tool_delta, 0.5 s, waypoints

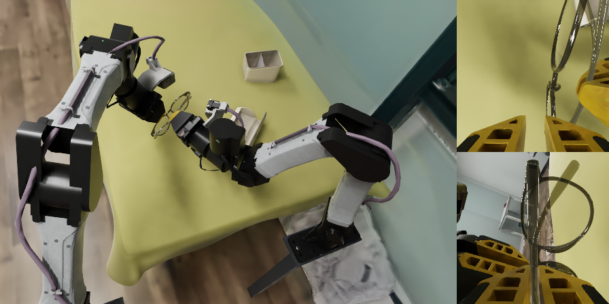R -12 632 514, -69 16 71, 40 89 20, 4. L -65 634 519, 43 88 21, 77 -24 -59, 13. Camera 780, 16 82 55, 98 -19 0

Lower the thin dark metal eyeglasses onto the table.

R500497500501500500496 L495510505498498501499
